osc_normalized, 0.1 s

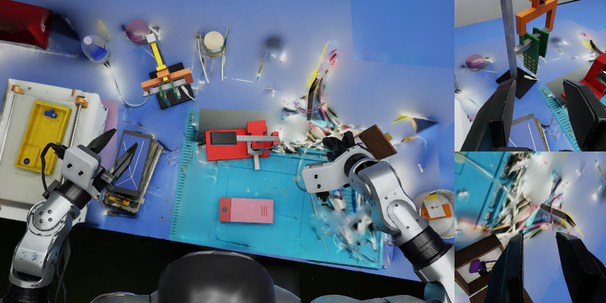R 280 -190 114, 44 22 -87, 80 35 49, 25. L 262 188 202, 80 -51 -32, -53 -85 2, 40. Camera 159 8 873, 14 0 -99, 4 -100 1

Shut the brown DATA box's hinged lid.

[0.021, -0.034, 0.007, 0.041, 0.016, -0.062, 0.38, 0.000, 0.000, 0.000, 0.000, 0.000, 0.000, 0.02]
